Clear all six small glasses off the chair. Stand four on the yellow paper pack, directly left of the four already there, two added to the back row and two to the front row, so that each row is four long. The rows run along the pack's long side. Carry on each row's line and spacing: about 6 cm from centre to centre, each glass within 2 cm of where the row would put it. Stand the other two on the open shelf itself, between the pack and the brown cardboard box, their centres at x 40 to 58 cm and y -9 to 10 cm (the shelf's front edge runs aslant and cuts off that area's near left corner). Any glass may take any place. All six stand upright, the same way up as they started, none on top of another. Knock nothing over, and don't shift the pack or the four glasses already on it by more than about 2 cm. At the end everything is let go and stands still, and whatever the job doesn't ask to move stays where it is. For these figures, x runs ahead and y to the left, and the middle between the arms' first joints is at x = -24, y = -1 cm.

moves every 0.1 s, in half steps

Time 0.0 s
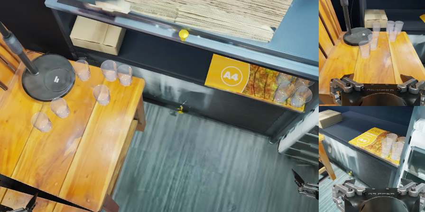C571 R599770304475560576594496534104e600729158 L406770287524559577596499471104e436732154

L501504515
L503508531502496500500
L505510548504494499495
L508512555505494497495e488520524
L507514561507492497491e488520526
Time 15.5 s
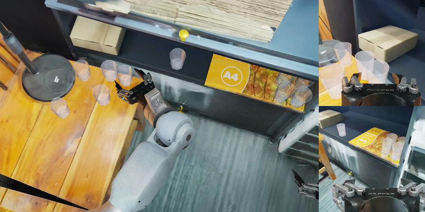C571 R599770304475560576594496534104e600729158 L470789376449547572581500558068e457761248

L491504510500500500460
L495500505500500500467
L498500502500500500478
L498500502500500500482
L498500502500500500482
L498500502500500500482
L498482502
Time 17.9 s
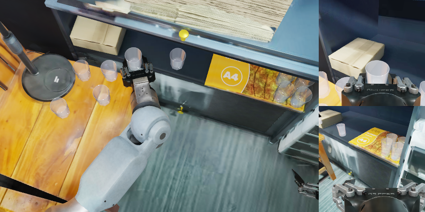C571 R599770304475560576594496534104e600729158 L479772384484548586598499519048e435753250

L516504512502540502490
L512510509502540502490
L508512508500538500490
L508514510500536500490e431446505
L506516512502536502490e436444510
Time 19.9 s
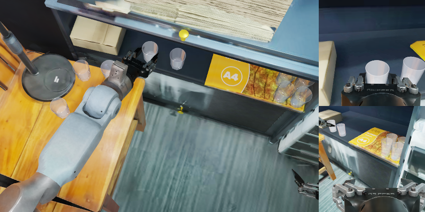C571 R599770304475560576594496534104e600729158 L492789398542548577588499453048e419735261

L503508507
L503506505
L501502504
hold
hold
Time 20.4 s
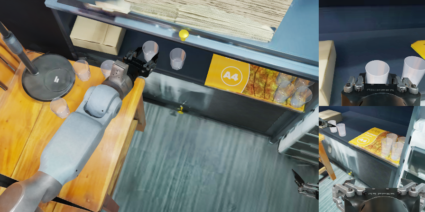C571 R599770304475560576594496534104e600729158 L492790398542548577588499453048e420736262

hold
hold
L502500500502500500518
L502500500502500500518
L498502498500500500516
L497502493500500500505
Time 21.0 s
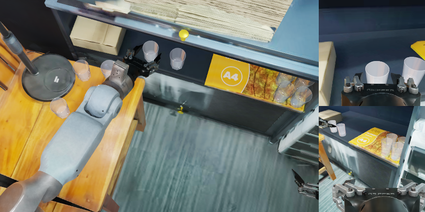C571 R599770304475560576594496534104e600729158 L492790399542547577588500453064e420736262

L490492481
L482484471
L476472460
L474466453
L473462449500496498500
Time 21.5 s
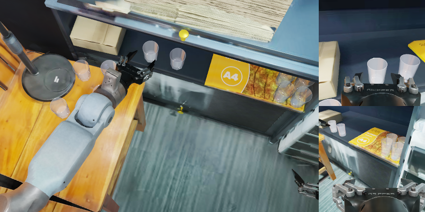C571 R599770304475560576594496534104e600729158 L486785390541548578588500453065e412734254

L468464450502494498500
L469466448502490498500
L462470450502486498500e471502438
L466470449505486497505e477504437
L461474448505484497505
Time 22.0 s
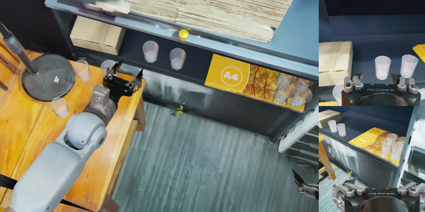C571 R599770304475560576594496534104e600729158 L477778378532545583593500464067e404733240

L459480446505482497505
L461482448505482497500
L461490446504482499500
L459492446504482499500
L460500444505484497505
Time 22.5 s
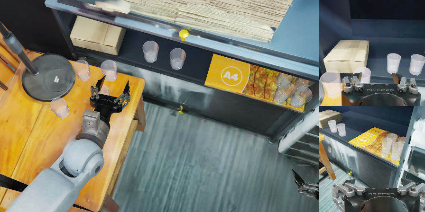C571 R599770304475560576594496534104e600729158 L465774365518541589598500480071e399730226

L459506446504484499505e491496442
L475506466502490500500e498502463
L482506471500492498500
L473504473502492498500
L472512469502492500500
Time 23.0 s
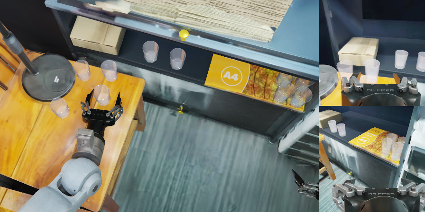C571 R599770304475560576594496534104e600729158 L458776357510539592599499489075e397728218

L482508480
L487506485
L485504486502498500500
L485506486
L491504488
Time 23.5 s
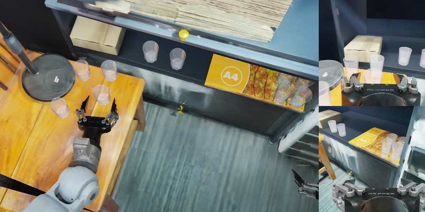C571 R599770304475560576594496534104e600729158 L455778353509538592600500491075e396726214

L490502490500498500500
L492502492
L490502491
L490502491
L494502492
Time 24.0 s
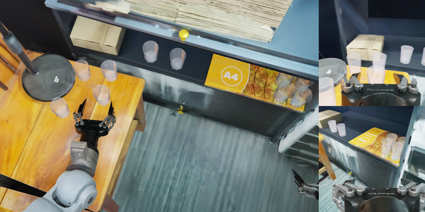C571 R599770304475560576594496534104e600729158 L453779351508538592600500492075e395724213

L497500497
hold
Le503506495
Le505506495
hold
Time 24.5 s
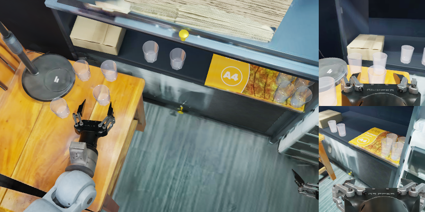C571 R599770304475560576594496534104e600729158 L453779351508538592600500492075e395725212

hold
hold
L502512509
L502526519
L500538527
L499542531
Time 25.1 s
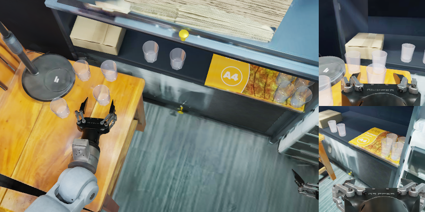C571 R599770304475560576594496534104e600729158 L454783354508538592600499491075e397729214

L499536531
L497528530
L498518526500498500484
L499512522500498500484e518522510
L499508512500498500460
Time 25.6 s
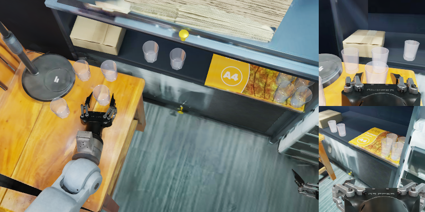C571 R599770304475560576594496534104e600729158 L454789361508538592600499492057e402735218

L495502505500498500467
L496502501500500500478
L496502499500500500483
L496502499500500502483
L496502499500500502483
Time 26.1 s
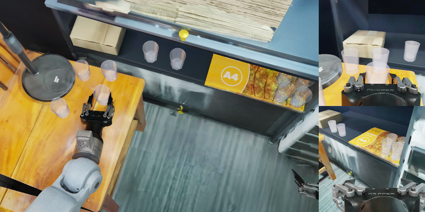C571 R599770304475560576594496534104e600729158 L454789361508538592600499492048e402735218

L498484500
L498468500
L502438502
L503418503
L505436505
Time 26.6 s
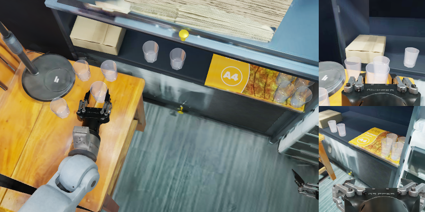C571 R599770304475560576594496534104e600729158 L453780360507539592600500493048e399732217

L505470503e501502496
L502496500e505508495
L502498500
L504496501
L504496501
L504498501
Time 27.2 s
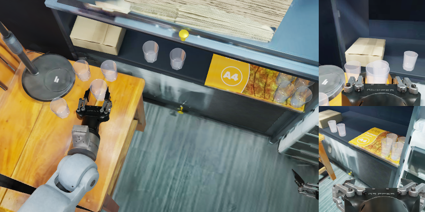C571 R599770304475560576594496534104e600729158 L454777361507538592600500492048e400732217

hold
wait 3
L518496502
L536492504
L560488507500504498490
L568488507500508498490
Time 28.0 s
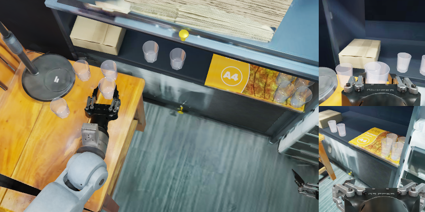C571 R599770304475560576594496534104e600729158 L462775362509538592600500491048e403736220

L572486508500512500490
L572486508500512500490
L574484509500514500490e529528519
L576486507500516500490e529528519
L572486508500516498490
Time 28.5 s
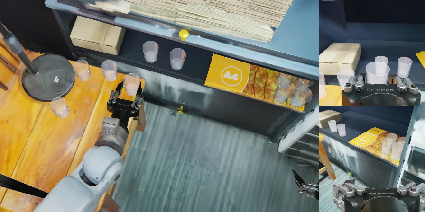C571 R599770304475560576594496534104e600729158 L480772364520538590598500478048e409742225

L570488510500516498490
L570494510500518500490
L572494510500518500490
L570496508500518500490
L572498508500520500490
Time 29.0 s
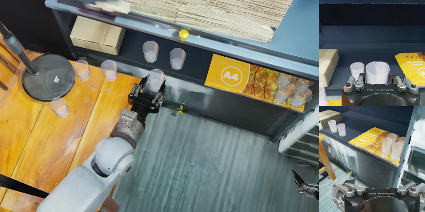C571 R599770304475560576594496534104e600729158 L498770366535538586593499463048e413744233

L570502508500520502490
L570502510500520502490
L572502510500522500490
L570502510500520500490
L570504510500520500490
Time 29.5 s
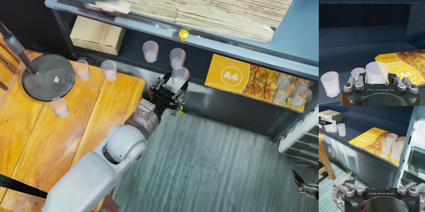C571 R599770304475560576594496534104e600729158 L517770368550538578584499446048e417744243

L572504508500522500490
L567506511500520500490
L567506511500520500490
L570506510500520502490
L569506512500518502490
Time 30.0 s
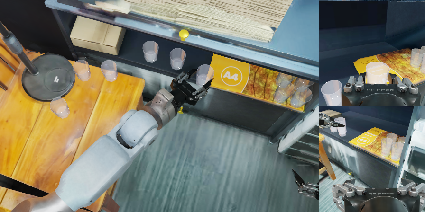C571 R599770304475560576594496534104e600729158 L533771369563538568574499432048e423744253

L569508512500518500490
L570512510500518500490
L567514511500518502490
L569512512500518502490
L567512513500516500490
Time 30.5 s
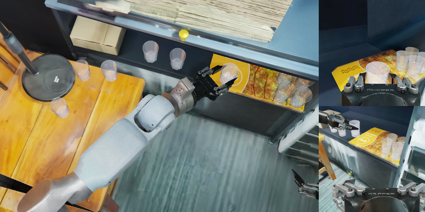C571 R599770304475560576594496534104e600729158 L554772371574538555560499420048e434742266

L567516511500514500490e552500534
L565518511500512502490e554500531
L567516511500512500490
L566516515500510500490
L562522516500508502490
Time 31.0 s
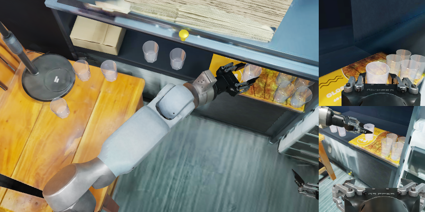C571 R599770304475560576594496534104e600729158 L571776374580538547550500414048e447741274

L537516510
L529514515
L531516517
L538512515
L522510511
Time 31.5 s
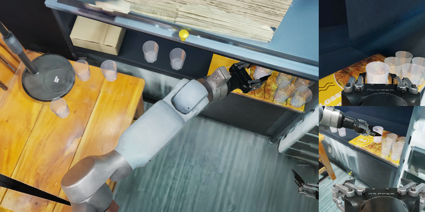C571 R599770304475560576594496534104e600729158 L580778377580538546549500413048e457740278

L512516509
L513518507e511486515
L511518507e509484516
L506514508
L505512505
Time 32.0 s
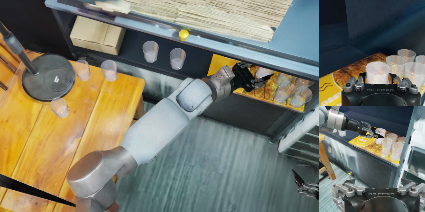C571 R599770304475560576594496534104e600729158 L583781379580538546549500413048e460738281

L507512504
L507510504
L507510504
L505508503e501486513
L502506502e497486512
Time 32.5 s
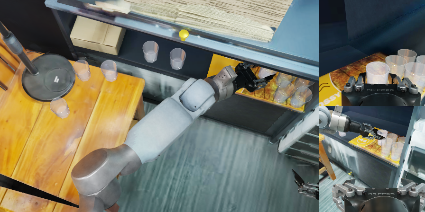C571 R599770304475560576594496534104e600729158 L585783379581538546549499413048e462737282

L498506502
L493506503
L496506501
L496506501
L496504501
L496504501
L496504501
L498504500
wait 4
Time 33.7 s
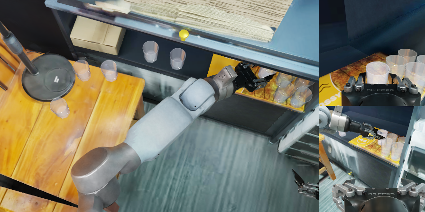C571 R599770304475560576594496534104e600729158 L585783380581538546549500413048e462736283

L498504500498500500519
L498504500498500500519
L498500498500500500515
L503490495
L488482489
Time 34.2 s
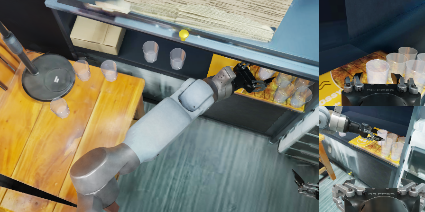C571 R599770304475560576594496534104e600729158 L583784379580539546549500413065e460736282

L471476483e453494498
L458466478e436492494
L455460471
L448462476500498498500
L443468481500492498500
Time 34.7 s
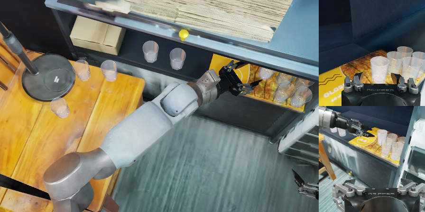C571 R599770304475560576594496534104e600729158 L570778374579539547552500414065e445736279

L438476486500490498500
L437482490501488496500
L433486497501486496500
L433490495500484498500
L433488497500482498500e464520453
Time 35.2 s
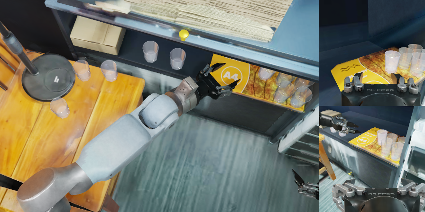C571 R599770304475560576594496534104e600729158 L552776373572539558563500422065e432738270

L436488494500482498500e466522449
L433488495500482498500
L433488497500480498500
L433490499500478498505
L435490496500480498505
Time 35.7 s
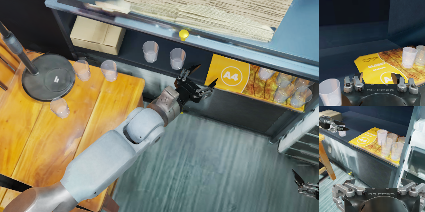C571 R599770304475560576594496534104e600729158 L536776373561539569575500434066e424741259

L433490495500480498500
L431490499500478498500e485520449
L431492497500476498500e491522449
L431492497500476498500
L431494497500478498500
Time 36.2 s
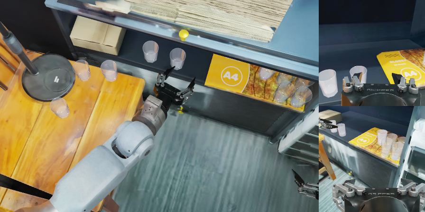C571 R599770304475560576594496534104e600729158 L516775372544539581588500452069e419744247

L431492499502478498500
L431494499502476498500
L431494499500476498500
L431492499500478498505
L428492500500478498505e498512463
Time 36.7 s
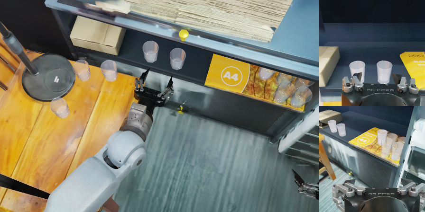C571 R599770304475560576594496534104e600729158 L497775372526539588596500471072e416745239

L431494499500480498500e502514464
L431496499500480498500
L428496500502480498500
L426496500502480498500
L427500498500482500500
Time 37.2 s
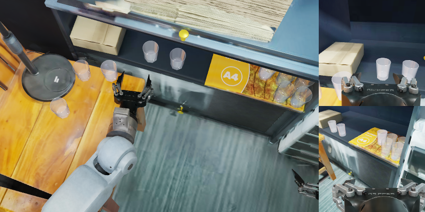C571 R599770304475560576594496534104e600729158 L479776372510538592599500489074e415747232

L428500500500484500500
L457498500500490498500e502506482
L463500500500492498500e504508481
L461504499500492498500
L458504503502492500500
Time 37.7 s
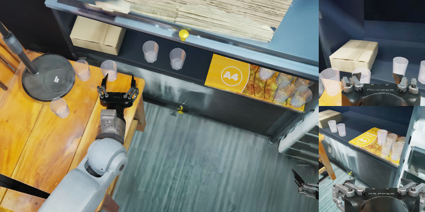C571 R599770304475560576594496534104e600729158 L469777371503539592600500497074e414747227

L470502504
L475502501
L477502501500498498500
L477504501
L483502502500496498500
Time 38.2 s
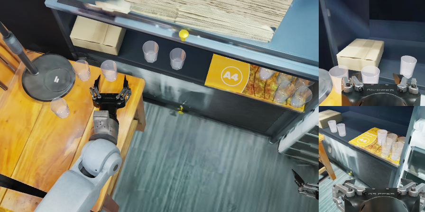C571 R599770304475560576594496534104e600729158 L462778371501538592600500499074e413745225

L483500502
L487500501
L487500501
L485500503
L487500503
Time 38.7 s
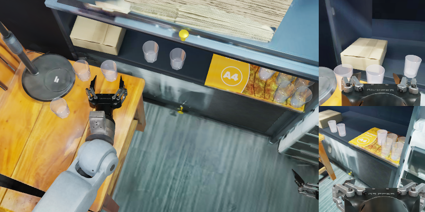C571 R599770304475560576594496534104e600729158 L459779371500538592600500500074e412745225

L493498503e505506495
L498498502e507506497
L500496502
L500496502
L500496502
L500496502
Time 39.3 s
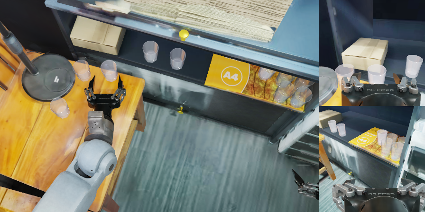C571 R599770304475560576594496534104e600729158 L458779371500538592600499501074e412746224

hold
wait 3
L502512511
L502524519
L498536526
L497542530
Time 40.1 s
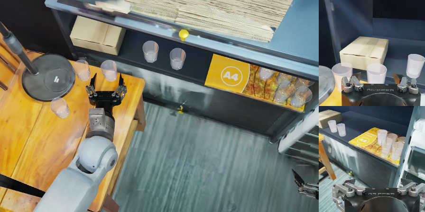C571 R599770304475560576594496534104e600729158 L459784375500538593600499501074e415747227

L497536532
L497528530
L498518526500498502485
L497514522500498502485
L499506512500500502460
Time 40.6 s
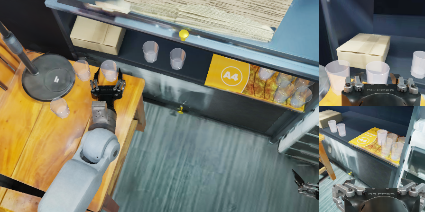C571 R599770304475560576594496534104e600729158 L458789382499538592600499502057e418749232

L499502504500500502467
L500502500500500500478
L500502498500500500483
L500502498500500502483
L500502498500500502483
L500484500
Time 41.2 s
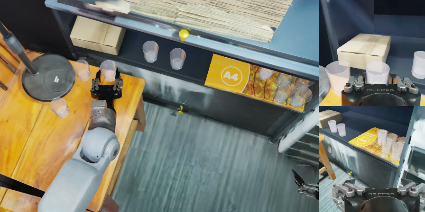C571 R599770304475560576594496534104e600729158 L458789382499538592600500502048e418749232

L500468500
L500436502e497498495
L497414503e497498497
L499438504
L502474502
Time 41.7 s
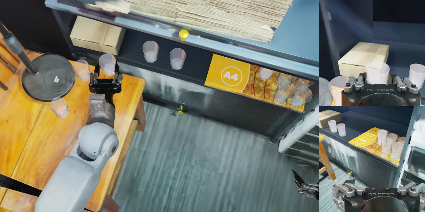C571 R599770304475560576594496534104e600729158 L459777382499538592600500501048e418749232

L498496502
L496498501
L496498499
L498498500
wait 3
L516492500
L533486499
